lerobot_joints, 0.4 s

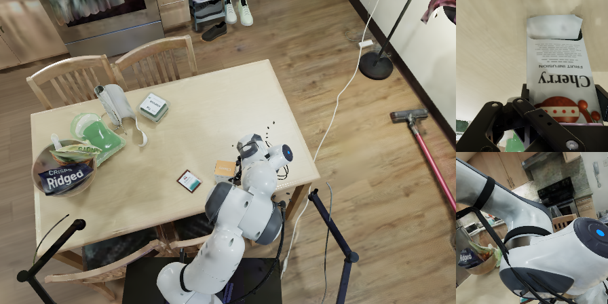R joints -44 36 19 -114 35 130 -135, 549 -128 96, 11 61 -79, -98 18 0, 69. Camera -100 -114 1575, 45 0 -89, -1 -100 -1
{"j1.pos": -43.6, "j2.pos": 35.5, "j3.pos": 19.0, "j4.pos": -113.9, "j5.pos": 34.6, "j6.pos": 130.3, "j7.pos": -134.7, "grip.pos": 78}

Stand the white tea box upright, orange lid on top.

{"j1.pos": -43.7, "j2.pos": 37.5, "j3.pos": 18.9, "j4.pos": -111.5, "j5.pos": 34.8, "j6.pos": 128.2, "j7.pos": -134.9, "grip.pos": 34}
